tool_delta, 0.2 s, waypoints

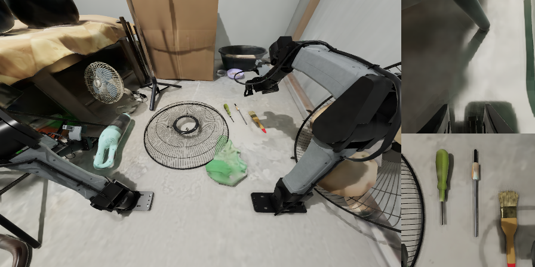R 273 324 522, -11 86 51, 98 0 20, 98. L -625 522 381, 0 58 82, 100 3 -2, 28. Camera 548, -1 78 62, 100 1 0

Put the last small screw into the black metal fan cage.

R500500500500500500501 L486506507499498498501
